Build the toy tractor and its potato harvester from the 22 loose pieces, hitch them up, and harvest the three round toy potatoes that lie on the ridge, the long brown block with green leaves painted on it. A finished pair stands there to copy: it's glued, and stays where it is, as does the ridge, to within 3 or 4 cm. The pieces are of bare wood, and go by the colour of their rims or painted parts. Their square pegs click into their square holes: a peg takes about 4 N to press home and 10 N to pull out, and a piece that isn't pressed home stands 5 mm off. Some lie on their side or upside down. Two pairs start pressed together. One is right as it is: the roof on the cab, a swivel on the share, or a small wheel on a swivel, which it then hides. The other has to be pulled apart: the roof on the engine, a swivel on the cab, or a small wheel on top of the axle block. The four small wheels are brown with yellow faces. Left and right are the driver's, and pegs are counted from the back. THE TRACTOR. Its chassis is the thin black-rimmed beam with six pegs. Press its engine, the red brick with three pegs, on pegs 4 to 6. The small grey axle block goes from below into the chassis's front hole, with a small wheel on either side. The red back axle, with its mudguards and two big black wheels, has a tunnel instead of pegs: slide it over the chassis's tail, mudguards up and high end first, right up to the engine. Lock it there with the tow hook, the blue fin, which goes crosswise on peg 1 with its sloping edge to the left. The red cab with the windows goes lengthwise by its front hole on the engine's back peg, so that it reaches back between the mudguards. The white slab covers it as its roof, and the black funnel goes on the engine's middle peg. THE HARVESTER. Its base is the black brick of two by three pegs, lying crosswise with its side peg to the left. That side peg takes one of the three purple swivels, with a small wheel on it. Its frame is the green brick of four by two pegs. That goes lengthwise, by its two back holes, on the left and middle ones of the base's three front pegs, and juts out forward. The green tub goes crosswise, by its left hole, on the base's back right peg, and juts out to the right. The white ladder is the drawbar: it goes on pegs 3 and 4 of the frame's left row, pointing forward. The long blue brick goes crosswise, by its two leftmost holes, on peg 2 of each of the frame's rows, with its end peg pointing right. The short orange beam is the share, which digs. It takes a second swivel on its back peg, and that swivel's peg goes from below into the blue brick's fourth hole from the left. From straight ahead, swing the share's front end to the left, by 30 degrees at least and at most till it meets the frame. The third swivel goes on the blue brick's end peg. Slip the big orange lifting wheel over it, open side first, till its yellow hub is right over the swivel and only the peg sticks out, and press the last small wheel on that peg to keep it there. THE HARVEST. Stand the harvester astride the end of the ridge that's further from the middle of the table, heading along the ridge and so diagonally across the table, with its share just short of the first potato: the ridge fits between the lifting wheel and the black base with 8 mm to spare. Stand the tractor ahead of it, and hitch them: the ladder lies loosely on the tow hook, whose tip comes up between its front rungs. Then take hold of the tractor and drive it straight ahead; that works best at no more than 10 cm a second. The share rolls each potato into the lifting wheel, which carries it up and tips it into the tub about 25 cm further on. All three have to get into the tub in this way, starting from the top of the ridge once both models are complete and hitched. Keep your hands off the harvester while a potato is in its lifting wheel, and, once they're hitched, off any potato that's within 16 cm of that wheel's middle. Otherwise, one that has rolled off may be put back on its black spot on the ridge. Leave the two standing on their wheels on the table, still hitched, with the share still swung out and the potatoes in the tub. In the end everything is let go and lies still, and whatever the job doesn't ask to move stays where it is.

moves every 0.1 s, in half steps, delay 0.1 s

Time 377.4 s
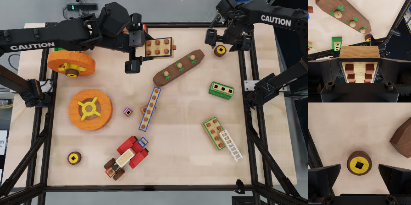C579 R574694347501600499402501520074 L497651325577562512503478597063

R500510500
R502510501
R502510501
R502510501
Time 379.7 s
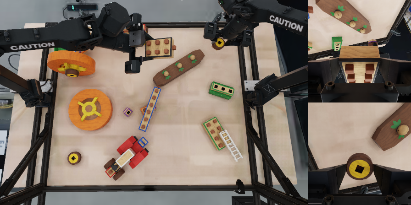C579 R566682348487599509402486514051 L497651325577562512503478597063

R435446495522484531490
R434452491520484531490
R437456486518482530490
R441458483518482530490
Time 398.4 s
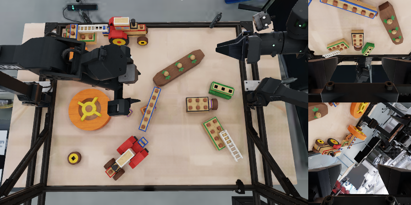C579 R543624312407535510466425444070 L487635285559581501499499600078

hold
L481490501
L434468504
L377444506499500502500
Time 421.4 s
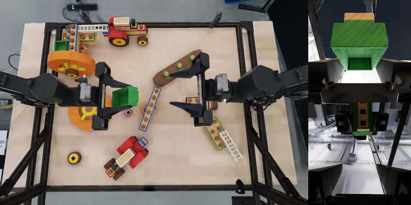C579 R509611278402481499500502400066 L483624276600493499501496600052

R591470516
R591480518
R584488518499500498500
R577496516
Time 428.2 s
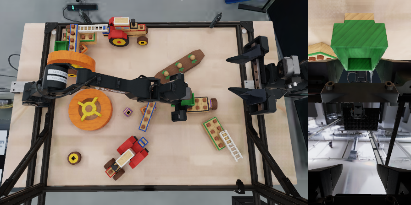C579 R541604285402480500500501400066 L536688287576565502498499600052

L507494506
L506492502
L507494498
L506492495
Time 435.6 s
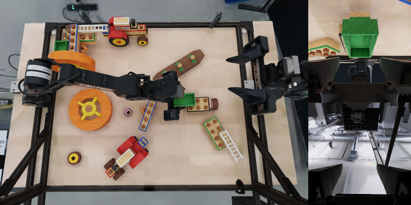C579 R541604285402480500500501400066 L527678287577564502498500600070

L438396498
L434398499
L430400498
L423406500
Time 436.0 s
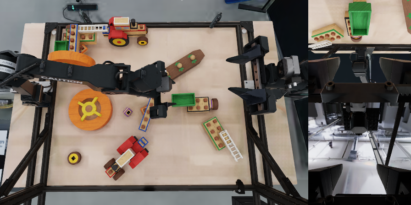C579 R541604285402480500500501400066 L515656286577564502498500600070

L418410501
L412418501499500502500
L408422502
L412432501
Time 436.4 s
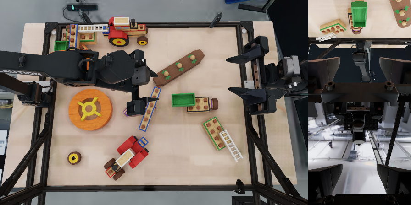C579 R541604285402480500500501400066 L498638287577564502498500600070

L418442501
L452468500
L483490501
hold
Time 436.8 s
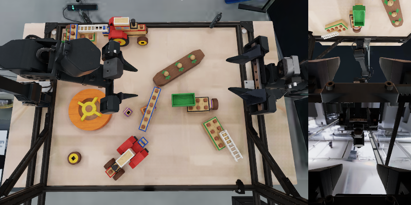C579 R541604285402480500500501400066 L486628287577564502498500600070

hold
L484492499
L439470501
L384446505
L342440506
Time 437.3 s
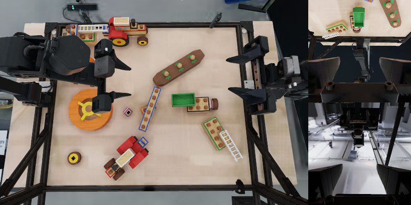C579 R541604285402480500500501400066 L478624287577564501498500600070

L331448507
L350468508501500502500
L398486506
L458496502
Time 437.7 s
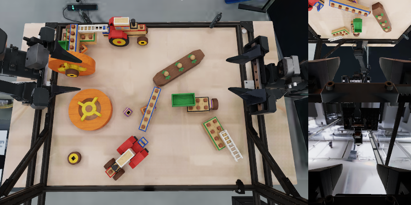C579 R541604285402480500500501400066 L448615288576565501498500600071

L492498500
hold
hold
hold
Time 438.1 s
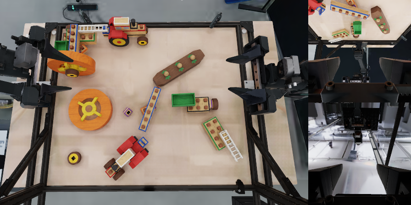C579 R541604285402480500500501400066 L444614288576565502498500600071

R498500499
R492500498497498497500
R485502494492496491500
R478504489487494486500
R471506485484494483500
R465508485481494480500
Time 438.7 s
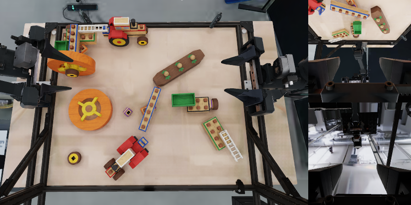C579 R538604284401486498503495400066 L444614288576565502498500600071

R457514483476492476500
R453516482471494473500
R448520478467494470500
R444526477465496465500
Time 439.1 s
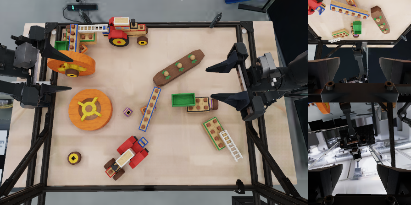C579 R529607280400503495505477403066 L444614288576565502498500600071

R440536478463498462500
R440540478460502459500
R437546480457506456500
R438550478455510455500
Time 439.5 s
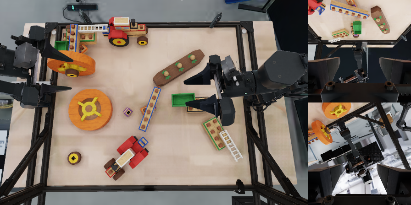C579 R516616275405530490494452412066 L444614288576565502498500600071

R439560480455514454500
R441566483454518451500
R444570484454522449500
R448574485457526448500
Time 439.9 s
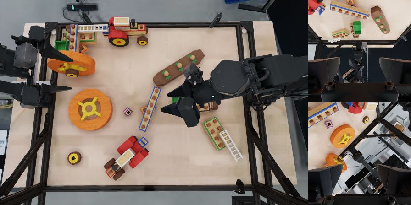C579 R504629272418556487466434433066 L444614288576565502498500600071

R452578486459530448500
R458582488461532449500
R463582491462536451500
R469584491465538450500
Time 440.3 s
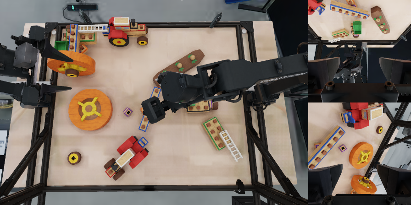C579 R495645269439578484431438462066 L444614288576565502498500600071

R475584493468538451500
R480578496472538454500
R484574497478538456500
R488570497481538459500
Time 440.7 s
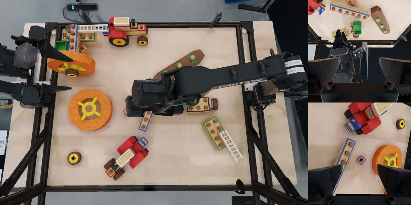C579 R490661268462591480408461495066 L445614288576565502498500600071

R494566498482536461500
R496560499485534464500
R498552499490530470500
R501544498491524474500
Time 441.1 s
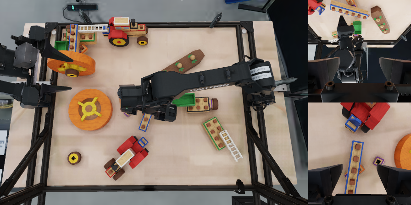C579 R489674268482596478403486522066 L445614288576565502498500600071

R501534498494520479500
R502524501496514484500
R502514499498508491500
R500504500
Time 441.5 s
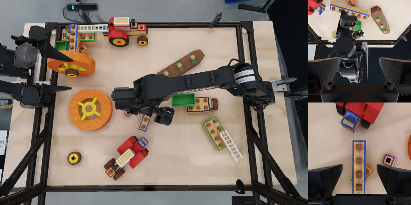C579 R490680268491597476406500534066 L445614288576565502498500600071

hold
hold
hold
hold
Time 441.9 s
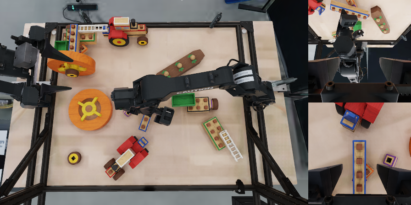C579 R490681268492597476406501534066 L445614288576565502498500600071

hold
R498510499500500500488
R497518495500500500488
R497522495500500500493
R499520496
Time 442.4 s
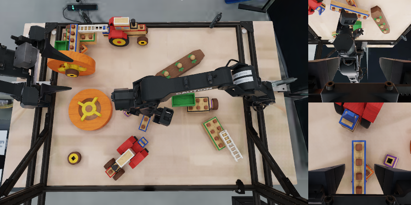C579 R489683267492597476406501535056 L445614288576565502498500600071

R499516496
R499516496
R499512496
R499512498
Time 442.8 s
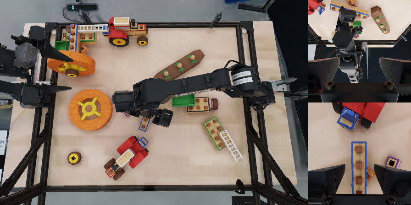C579 R489686266492597476406500534056 L445614288576565502498500600071

R498510499
R500512500
R498510499
R499512498
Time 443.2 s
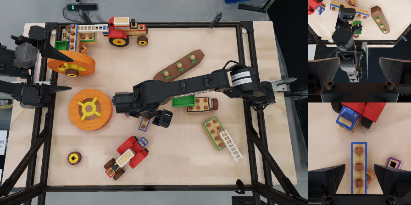C579 R489688266492597476406501534056 L445614288576565502498500600071

R499510498
R501510498
R501510498
R499510498
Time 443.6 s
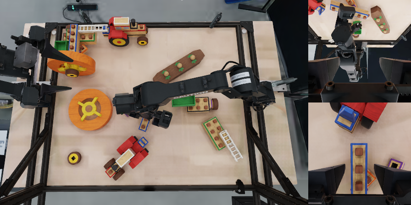C579 R489689265492597476406501534056 L445614288576565502498500600071

R499510498
R501510498
R501512498
R501508498
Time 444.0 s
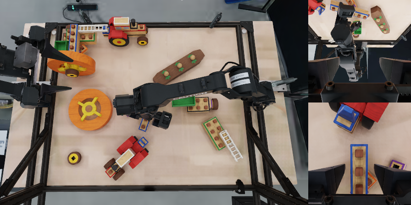C579 R489691265492597476406501534056 L445614288576565502498500600071

R500504500500500500460
R500500500500500500460
R500500500500500500460
R500500500500500500469
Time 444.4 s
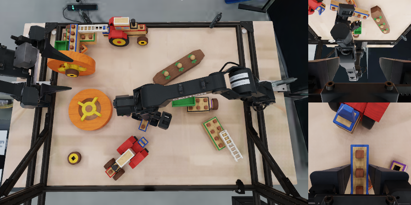C579 R489692265492597476406501534031 L445614288576565502498500600071

R499500502500500500469
R500500500500500500469
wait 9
R504464499500496500490
R507426496502492501490
R521406485504478501490
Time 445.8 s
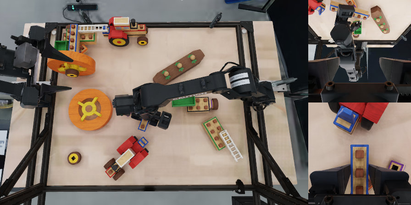C579 R489688265492597476406500533031 L445614288576565502498500600071

R535406479508464502490
R539420480508462502490
R538428484505466504490
R521460492503482503490
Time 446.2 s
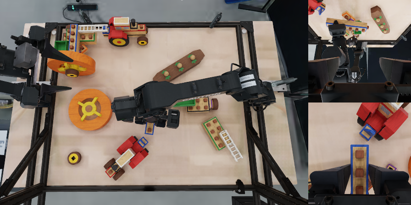C579 R495671261497597478401499512031 L445614288576565502498500600071

R505484497501494502490
hold
hold
hold
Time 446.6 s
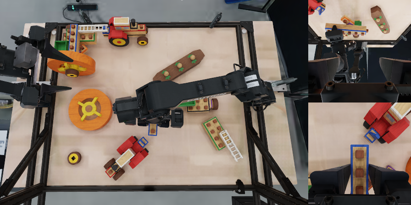C579 R497667260497598478400498506031 L445614288576565502498500600071

hold
R502498499500496500490
R509500496500490500490
R517502491502482501490
R527504487504472501490
R534506483506464500490
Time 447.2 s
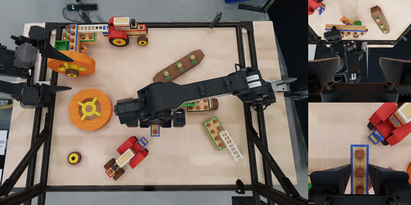C579 R499667259499598479400498498031 L445614288576565502498500600071

R543506481506456500490
R550508479506450500490
R556510481506444502490
R562512481506438502490
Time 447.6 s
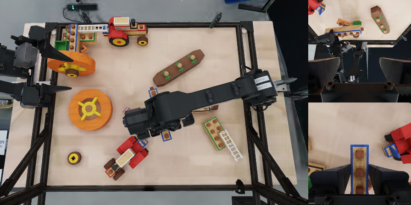C579 R508669255505598483406499467031 L445614288576565502498500600071

R568514480506434500490
R572514483507432498490
R574514488505430497490
R577514493503428497490
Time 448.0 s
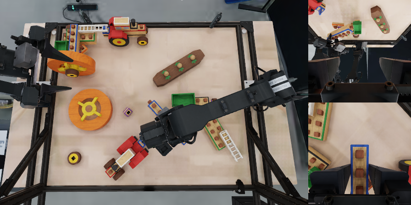C579 R522671251512599490430501428031 L445614288576565502498500600071

R578516496503428497490
R577516500503428497490
R574516503502430494490
R573516507500432494490
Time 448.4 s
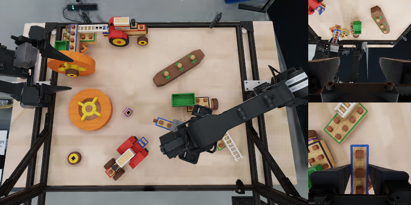C579 R537673251518598498473503404031 L445614288576565502498500600071

R570516510500434494490
R564516510500438494490
R557516512500444492490
R550514515500452492490
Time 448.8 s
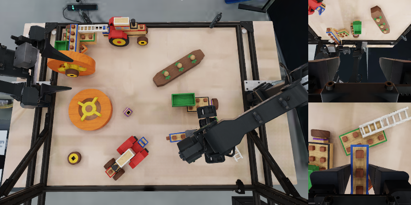C579 R551676253522597507517503402031 L445614288576565502498500600071

R544512515500460494490
R534510512499468496490
R524508509499476496490
R515504505499486498490
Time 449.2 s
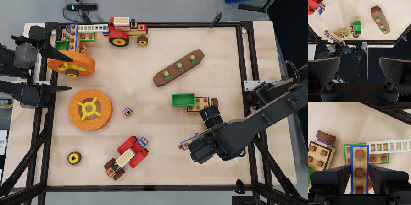C579 R559678256524596512542501409031 L445614288576565502498500600071

R506502502500494500490
hold
hold
hold
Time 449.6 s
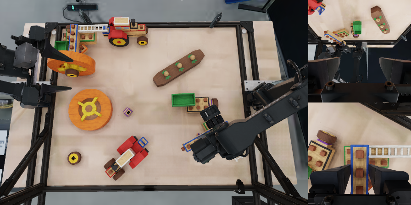C579 R560679256523596513546500411031 L445614288576565502498500600071

hold
R500508500
R501516498
R501518498
R499516498
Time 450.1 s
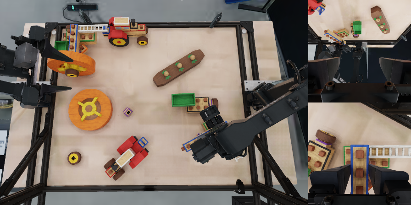C579 R560680256523596513546500411031 L445614288576565502498500600071

R498516499
R500514500
R500512500
R500510500
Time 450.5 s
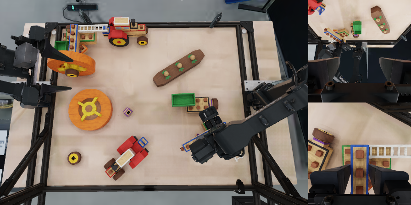C579 R560683256523596513546501411031 L445614288576565502498500600071

R500510500
R500510500
R500510500
R500510500
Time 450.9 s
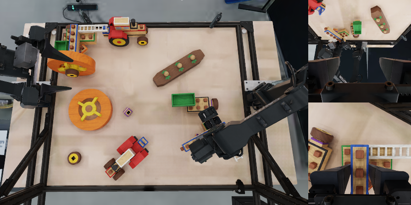C579 R560685256523596513546501411031 L445614288576565502498500600071

R500508500
R500508500
R502510501
R502510499
